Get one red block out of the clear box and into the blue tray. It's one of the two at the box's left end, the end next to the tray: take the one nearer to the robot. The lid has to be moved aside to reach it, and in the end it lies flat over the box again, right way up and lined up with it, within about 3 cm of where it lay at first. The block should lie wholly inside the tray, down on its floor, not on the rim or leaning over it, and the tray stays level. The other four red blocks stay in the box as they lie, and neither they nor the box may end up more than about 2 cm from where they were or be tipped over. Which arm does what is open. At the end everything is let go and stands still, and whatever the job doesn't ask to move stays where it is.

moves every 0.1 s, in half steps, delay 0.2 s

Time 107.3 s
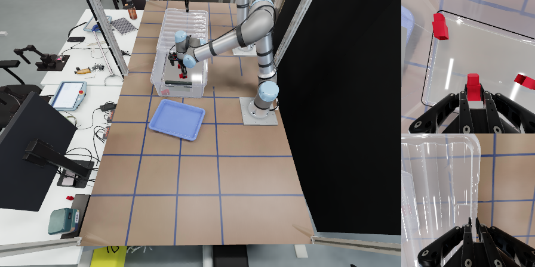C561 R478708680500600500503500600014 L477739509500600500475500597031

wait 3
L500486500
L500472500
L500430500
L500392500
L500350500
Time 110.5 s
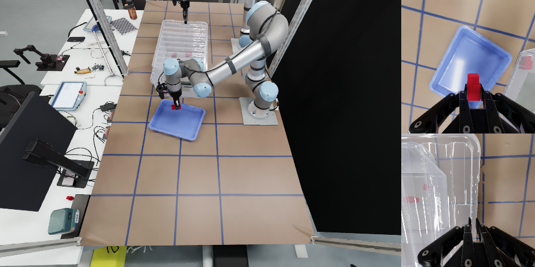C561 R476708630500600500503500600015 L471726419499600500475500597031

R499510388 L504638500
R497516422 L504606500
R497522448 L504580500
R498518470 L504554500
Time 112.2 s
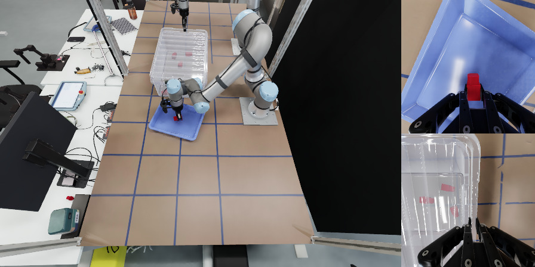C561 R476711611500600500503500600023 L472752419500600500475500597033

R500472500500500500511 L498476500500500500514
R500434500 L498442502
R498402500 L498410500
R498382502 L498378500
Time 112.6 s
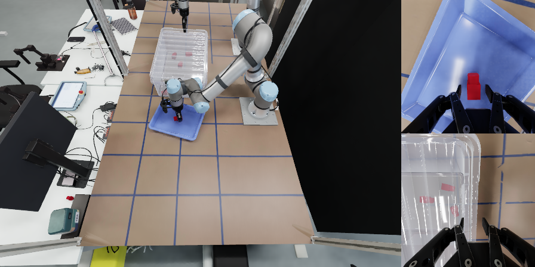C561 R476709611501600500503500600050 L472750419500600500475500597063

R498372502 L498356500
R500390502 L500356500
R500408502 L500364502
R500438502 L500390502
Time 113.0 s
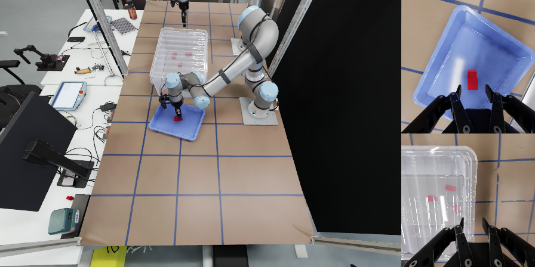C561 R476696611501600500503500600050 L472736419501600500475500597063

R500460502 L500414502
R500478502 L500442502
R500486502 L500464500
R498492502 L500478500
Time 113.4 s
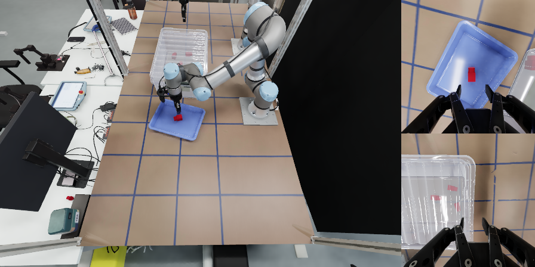C561 R476689610501600500503500600050 L472724419501600500475500597063

R498494502 L500488500
R498494502 L500492500
R498496502 L498494500
R500496502 L498494500
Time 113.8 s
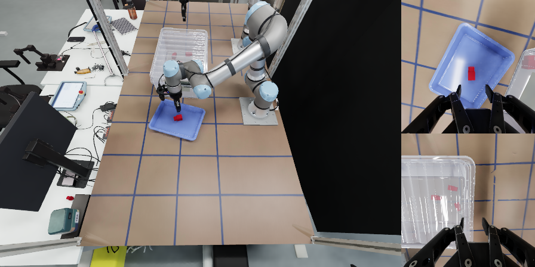C561 R476689610501600500503500600050 L472722419501600500475500597063

R500496502 L498494500
R500496502 L500494502
R500496502 L500496502
R500496502 L500496502
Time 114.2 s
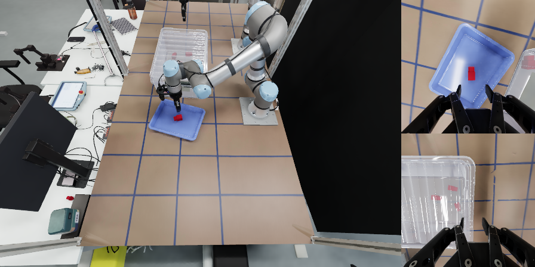C561 R476689610501600500503500600050 L472722419500600500475500597063

R500496502 L500496500
hold
hold
hold
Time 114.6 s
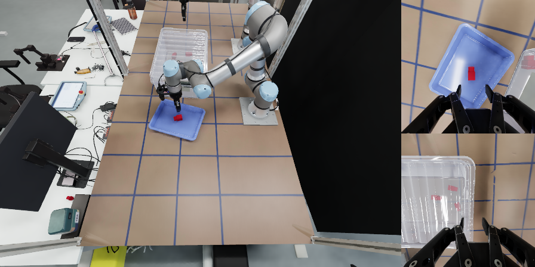C561 R476689611500600500503500600050 L472722419500600500475500597063

hold
hold
hold
hold
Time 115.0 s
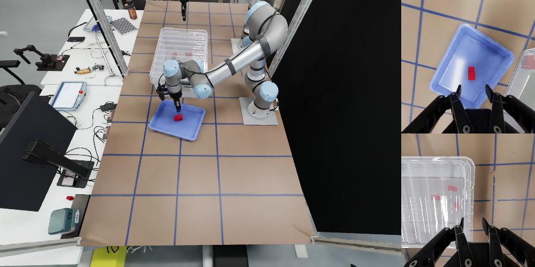C561 R476688611500600500503500600050 L472722419500600500475500597063

hold
hold
hold
hold
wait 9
done
